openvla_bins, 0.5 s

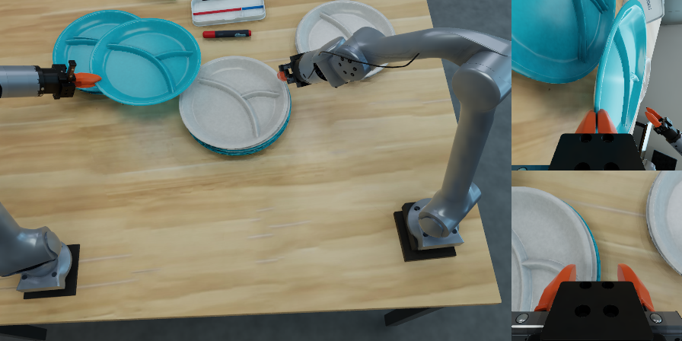R 80 -227 1068, -28 -12 95, 92 -30 24, 42. L -370 -209 1065, 74 -15 66, 47 -60 -65, 2. Camera 999, -2 -41 -91

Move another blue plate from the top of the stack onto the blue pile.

128 128 128 128 128 128 119 51 92 165 127 119 113 0
